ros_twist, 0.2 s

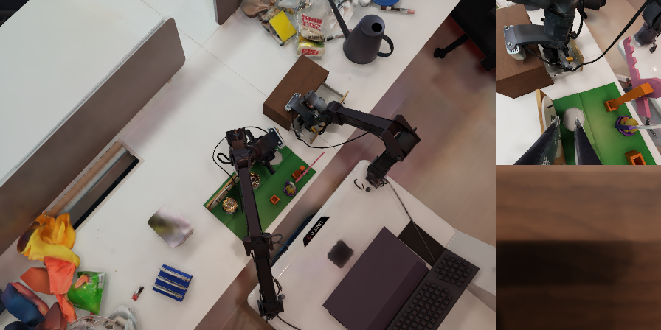R 350 -293 34, 38 3 -92, 9 -100 0, 3. L 339 -102 172, -24 -70 -67, -95 32 0, 16. Camera 152 249 1498, 16 -18 -97, -76 -65 0

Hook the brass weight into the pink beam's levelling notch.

right_twist: {linear: {x: -0.066, y: -0.012, z: 0.088}, angular: {x: 0.02, y: -0.12, z: -0.28}}
right_gripper: {position: 0.044}
left_twist: {linear: {x: 0.000, y: 0.000, z: 0.000}, angular: {x: 0.00, y: 0.00, z: 0.00}}
left_gripper: {position: 0.016}
